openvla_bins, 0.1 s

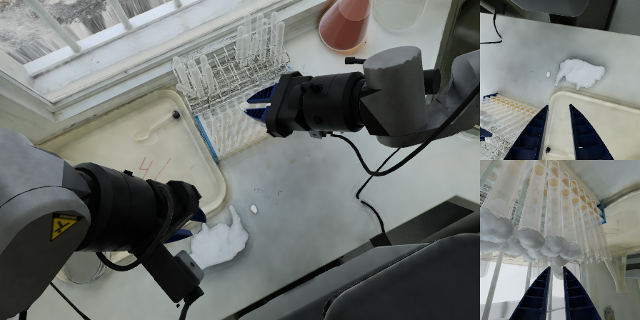R 19 -112 604, -64 -11 76, -35 92 -17, 17. L -78 106 485, 37 28 88, -72 69 8, 28. Camera 751, 0 -19 -98

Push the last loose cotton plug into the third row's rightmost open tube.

128 128 129 128 128 128 4 128 128 128 128 128 128 71
